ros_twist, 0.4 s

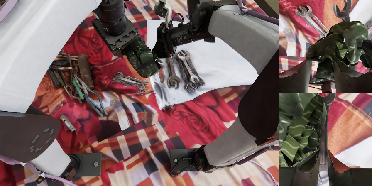R 376 -71 138, 8 85 -52, 79 -37 -49, 12. L 345 21 212, 20 1 -98, 54 -84 10, 36. Camera 104 -8 584, 27 -3 -96, -4 -100 2

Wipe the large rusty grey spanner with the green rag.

right_twist: {linear: {x: 0.000, y: 0.000, z: 0.000}, angular: {x: 0.00, y: 0.00, z: 0.00}}
right_gripper: {position: 0.000}
left_twist: {linear: {x: 0.032, y: 0.056, z: 0.011}, angular: {x: 0.01, y: 0.00, z: -0.01}}
left_gripper: {position: 0.016}
